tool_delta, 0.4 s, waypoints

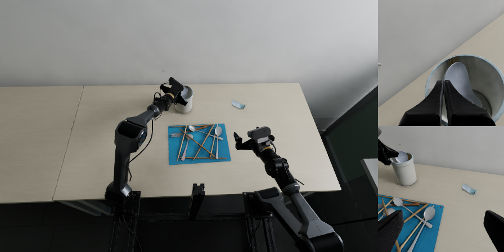R 272 801 440, -23 44 87, 97 -1 26, 100. L -34 895 746, 34 49 80, 81 27 -51, 3. Camera 1046, 2 86 51, 100 -2 0

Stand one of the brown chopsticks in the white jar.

R500500500500500500500 L486506433497490481522
